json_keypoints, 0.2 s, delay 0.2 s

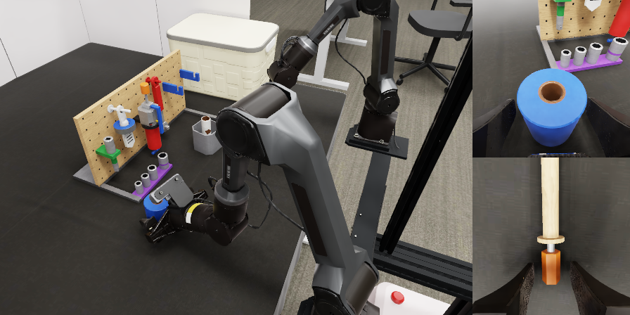R 269 -169 19, 10 0 -100, 3 -100 0, 42. L 406 190 39, 85 -24 -48, -27 -96 0, 84. Camera 50 620 639, 29 -71 -64, -93 -38 1
{"right": {"points": [257.4, -168.9, 138.2, 268.2, -137.7, 18.7, 270.3, -199.4, 18.7]}, "left": {"points": [304.4, 218.6, 96.5, 391.9, 139.9, 39.7, 420.1, 239.7, 39.3]}}

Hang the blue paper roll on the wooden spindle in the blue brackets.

{"right": {"points": [257.6, -168.9, 138.2, 268.8, -158.5, 18.8, 269.6, -178.4, 18.7]}, "left": {"points": [305.1, 219.4, 96.0, 400.1, 166.9, 39.6, 413.1, 212.8, 39.0]}}
